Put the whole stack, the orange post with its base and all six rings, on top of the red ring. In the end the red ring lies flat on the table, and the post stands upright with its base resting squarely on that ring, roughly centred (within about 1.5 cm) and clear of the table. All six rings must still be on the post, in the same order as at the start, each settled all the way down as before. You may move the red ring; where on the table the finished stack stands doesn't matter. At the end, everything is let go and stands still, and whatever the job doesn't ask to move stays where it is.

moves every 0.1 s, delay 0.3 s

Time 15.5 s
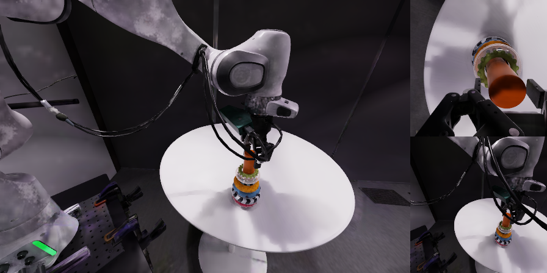C529 R537577345500600500476500597073e426471321

R497450499
R497456499
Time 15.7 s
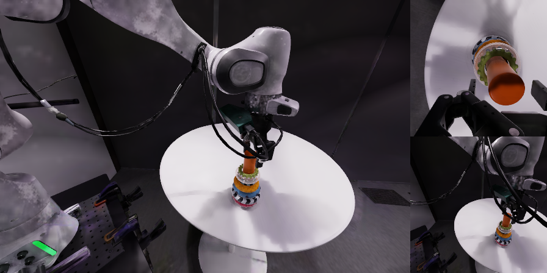C529 R537575345501600501476500597086e425470321

R498473499
R498487499
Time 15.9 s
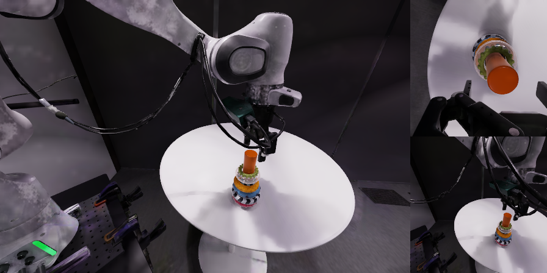C529 R537567345502600501476500597088e422468321

R499496499499500503500
R499499499499500503500
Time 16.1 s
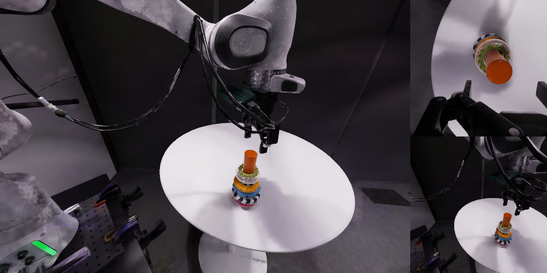C529 R537561345502600501476499597088e421467320

hold
hold
